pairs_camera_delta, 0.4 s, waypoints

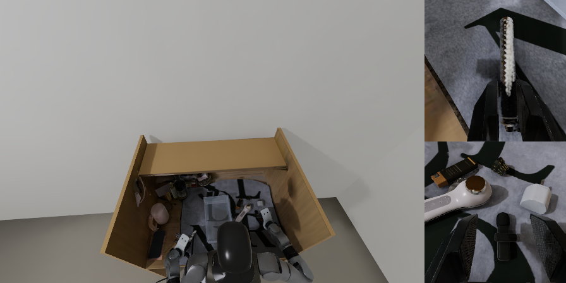R 289 442 1009, -25 -20 95, 93 -32 17, 48. L -135 579 947, 37 4 93, 86 37 -36, 13. Camera 1111, -2 -69 -72

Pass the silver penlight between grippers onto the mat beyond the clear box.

R: position x=+10 y=+16 z=+4 rotation rx=-3.3 ry=+1.6 rz=+2.9 grip=+1 | L: position x=+2 y=+13 z=+1 rotation rx=-2.0 ry=+0.1 rz=-0.7 grip=+22
